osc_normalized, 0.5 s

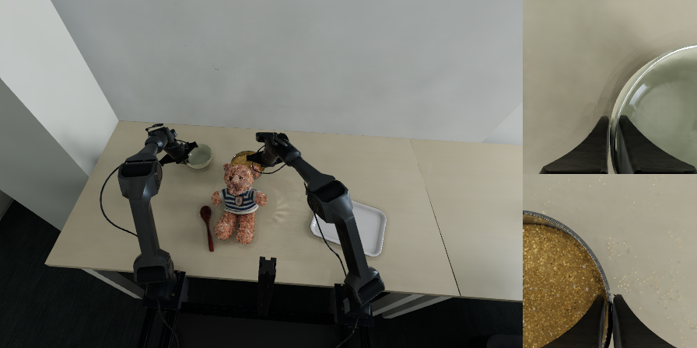R 463 13 86, 30 19 -93, 18 -97 -14, 5. L 485 347 44, 27 -12 -95, 49 -84 24, 5. Camera -195 -11 961, 57 3 -82, 7 -100 1

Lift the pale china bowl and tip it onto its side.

[-0.097, -0.355, -0.013, -0.040, 0.008, 0.027, 1.00, -0.008, 0.000, 0.128, -0.001, 0.002, 0.015, 1.00]
